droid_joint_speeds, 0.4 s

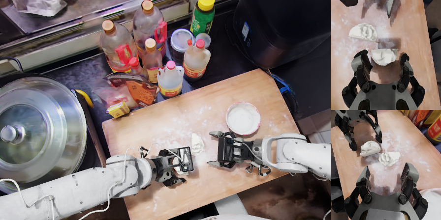R joints -115 -14 71 -127 -53 -11 4, 253 -143 54, 40 74 -54, 88 -47 -1, 90. L joints -1 -61 38 -109 32 -9 -9, 237 -33 31, -13 -67 -73, -98 20 0, 83. Camera 243 18 860, 22 -9 -97, -37 -93 0

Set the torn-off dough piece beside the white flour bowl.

[0.44, -0.34, -0.21, 0.19, -0.11, -0.38, 0.26, 0.25, -0.20, 0.14, -0.05, -0.22, -0.13, -0.06, -0.12, 0.18]
